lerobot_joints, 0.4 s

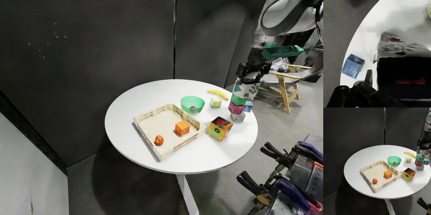R joints -2 5 -17 -133 -1 138 9, 484 -177 226, -1 -2 -100, 46 89 -3, 88. Camera 277 484 476, 69 -45 -57, -57 -82 -4
{"j1.pos": -2.1, "j2.pos": 4.9, "j3.pos": -17.5, "j4.pos": -133.2, "j5.pos": -0.6, "j6.pos": 138.0, "j7.pos": 9.3, "grip.pos": 100}

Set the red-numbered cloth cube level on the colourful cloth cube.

{"j1.pos": -2.6, "j2.pos": 6.5, "j3.pos": -17.2, "j4.pos": -133.8, "j5.pos": 2.5, "j6.pos": 140.1, "j7.pos": 6.9, "grip.pos": 100}
